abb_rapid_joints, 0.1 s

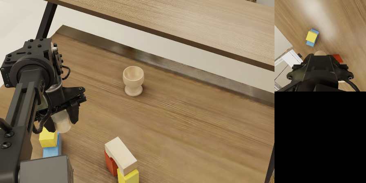R joints 36 -5 23 1 72 -20, 215 152 133, -1 -1 -100, 81 -58 0, 29. Camera -26 -114 604, 58 28 -76, 44 -90 0
MoveAbsJ [35.7,-4.8,23.3,1.0,71.8,-19.8], vmax, fine, tool0;
g_MoveTo 29.3;

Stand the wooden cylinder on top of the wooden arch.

MoveAbsJ [22.5,-12.1,26.8,1.2,74.1,-25.8], vmax, fine, tool0;
g_MoveTo 18.8;
